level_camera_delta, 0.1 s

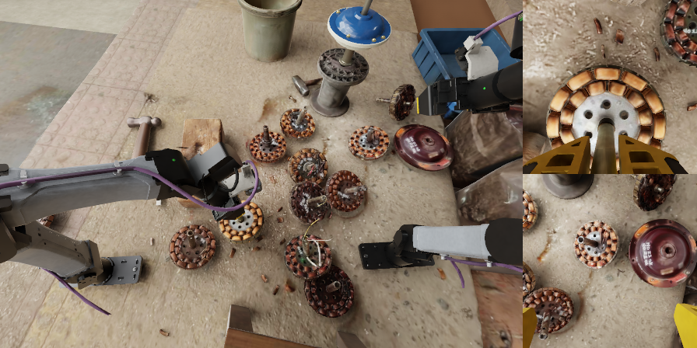R 419 396 380, -2 88 48, 100 -2 8, 93. L -47 601 208, 47 88 -3, 39 -24 -89, 15. Camera 716, 2 89 46, 100 -2 0

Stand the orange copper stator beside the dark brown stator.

R500500500 L520431508506501478485
